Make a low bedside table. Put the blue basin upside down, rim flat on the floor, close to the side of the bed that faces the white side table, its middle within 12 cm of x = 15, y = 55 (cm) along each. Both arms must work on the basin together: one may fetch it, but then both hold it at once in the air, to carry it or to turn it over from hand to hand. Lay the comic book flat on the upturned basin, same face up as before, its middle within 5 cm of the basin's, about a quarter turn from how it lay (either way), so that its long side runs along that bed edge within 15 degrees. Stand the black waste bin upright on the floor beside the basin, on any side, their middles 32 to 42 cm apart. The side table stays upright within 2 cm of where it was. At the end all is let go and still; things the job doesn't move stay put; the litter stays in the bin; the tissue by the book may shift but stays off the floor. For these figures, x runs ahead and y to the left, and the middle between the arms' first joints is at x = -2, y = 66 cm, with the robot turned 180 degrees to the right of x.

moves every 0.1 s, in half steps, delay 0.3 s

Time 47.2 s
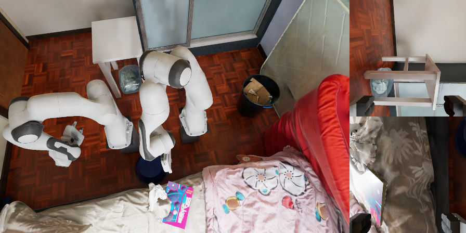C565 R497788303531573439495565575077e492646370 L333814382513505599501400505077e338692338

R501462406510476525500
R502460402511472526500
R500466414510476522500
R504462406510476525500
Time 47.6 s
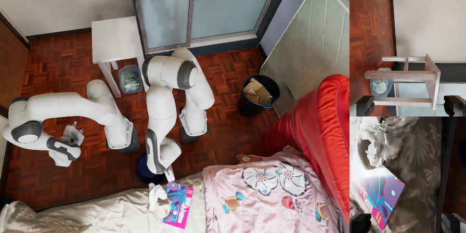C565 R498784293530580449478558578077e497646365 L333814382513505599501400505077e338692338

R503462404511472526500
R500468419510478522500
R501464412511474523500
R502462408514468523500
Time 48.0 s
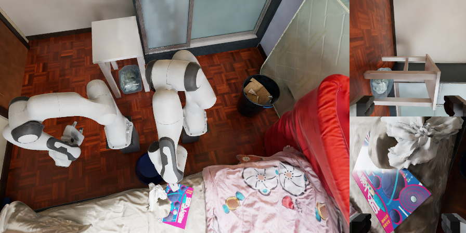C565 R499780283528587459461549578077e501645361 L333814382513505599501400505077e338692338

R499464400518464522500
R497466395521460519500
R496472397523458516500
R492480398525458514500
